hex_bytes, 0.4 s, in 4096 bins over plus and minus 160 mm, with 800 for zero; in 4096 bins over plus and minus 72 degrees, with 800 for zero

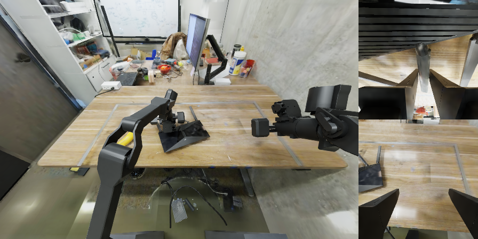R 334 347 297, -3 71 71, 100 -1 5, 86. L -72 512 471, -3 90 44, -100 0 -7, 15. Camera 539, -1 72 69, 100 1 0

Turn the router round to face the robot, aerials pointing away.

8008008008008008000009185CB79589384B948E68
